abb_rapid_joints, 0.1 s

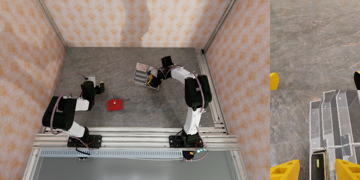R joints 14 113 77 -31 -36 -49, 400 -102 65, 16 64 -75, 95 -31 -6, 45. L joints -4 87 22 37 -11 -5, 372 289 65, 88 9 -47, 8 -100 -3, 93. Camera -165 1 938, 49 0 -87, 1 -100 0
T_ROB_R: MoveAbsJ [14.4,113.3,76.8,-30.6,-35.6,-48.9], vmax, fine, tool0;
T_ROB_R: g_MoveTo 45.3;
T_ROB_L: MoveAbsJ [-3.9,86.8,21.6,37.3,-11.3,-5.0], vmax, fine, tool0;
T_ROB_L: g_MoveTo 93.0;

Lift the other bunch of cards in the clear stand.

T_ROB_R: MoveAbsJ [14.0,114.7,77.8,-32.0,-37.4,-49.2], vmax, fine, tool0;
T_ROB_R: g_MoveTo 45.2;
